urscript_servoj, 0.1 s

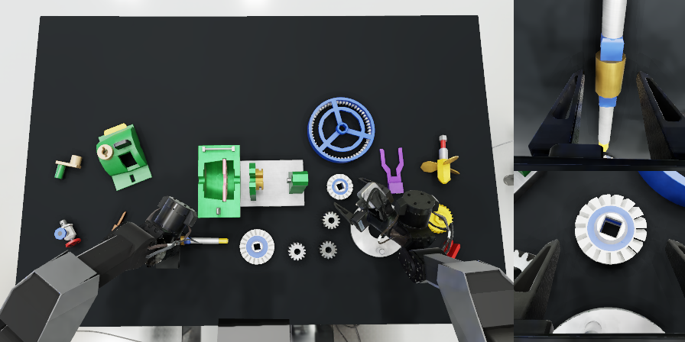R joints 5 93 -34 -38 26 -28, 383 -221 34, 56 52 -64, 68 -73 0, 81. L joints -33 94 -61 33 14 -120, 270 198 26, 1 0 -100, 100 -1 1, 39. Camera 325 3 853, 14 0 -99, 0 -100 0
servoj([0.0895, 1.6249, -0.5972, -0.6550, 0.4541, -0.4910]) # right
rq_move(33) # right
servoj([-0.5827, 1.6468, -1.0673, 0.5746, 0.2361, -2.0899]) # left
rq_move(148) # left

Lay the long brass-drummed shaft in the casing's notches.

rq_move(32) # right
servoj([-0.5771, 1.6583, -1.0478, 0.5486, 0.2349, -2.0798]) # left
rq_move(147) # left
